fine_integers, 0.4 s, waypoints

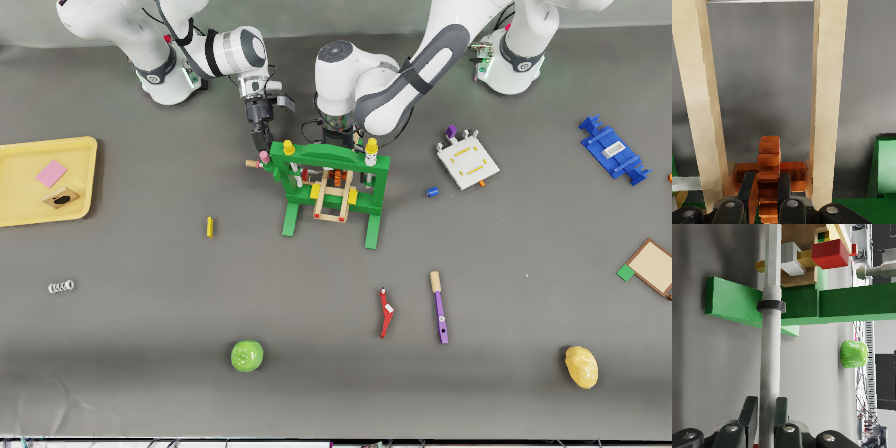R 306 -193 64, 91 11 -41, 42 -7 91, 12. L 340 8 86, 23 -2 -97, 15 99 2, 15. Camera 827 39 1061, -32 -4 -95, 0 100 -4
30592,-19257,6399,15438,15501,11183,1249,34016,815,8598,2228,29012,-37,1458

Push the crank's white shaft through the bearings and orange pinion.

30707,-17402,6233,15526,15493,11175,0,34039,811,8620,2227,29012,-37,0
